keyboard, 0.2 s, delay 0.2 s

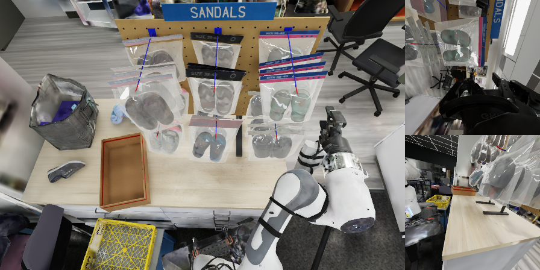R 346 643 421, 11 18 98, -2 -98 19, 59. Camera 1447, -6 87 49, 100 6 0

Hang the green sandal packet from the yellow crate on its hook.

> s6
